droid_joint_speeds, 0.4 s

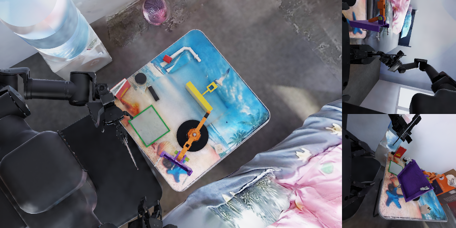R joints -36 -85 136 -115 -75 -46 14, 127 -247 149, 50 71 -49, 37 -69 -62, 59. L joints 11 39 -36 -105 30 -8 -65, 201 -3 230, -22 -97 2, -96 22 16, 3. Camera 313 -153 1497, 7 9 -99, 78 -62 0

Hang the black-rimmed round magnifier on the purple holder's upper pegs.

[0.00, 0.00, 0.00, 0.00, 0.00, 0.00, 0.00, 0.43, -0.09, -0.04, 0.00, -0.12, -0.22, -0.03, -0.03, 1.00]
